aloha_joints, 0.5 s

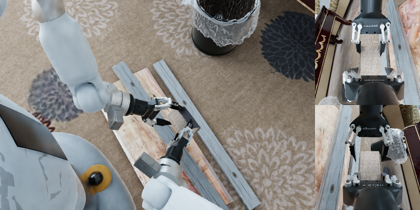R joints 2 64 -105 92 30 -23 53, 423 -24 165, 76 42 -50, 57 -6 82, 59. L joints -7 -56 112 -93 -20 16 -47, 423 20 165, 65 -57 -50, -57 6 -82, 82. Camera 156 -204 1128, 23 29 -93, 78 -63 0
[-0.126, -0.978, 1.948, -1.618, -0.351, 0.280, -0.820, 0.81, 0.036, 1.117, -1.837, 1.600, 0.521, -0.400, 0.923, 0.58]

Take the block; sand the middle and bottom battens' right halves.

[-0.194, -0.861, 2.018, -1.647, -0.299, 0.185, -0.793, 0.80, 0.036, 1.117, -1.837, 1.600, 0.521, -0.400, 0.923, 0.17]
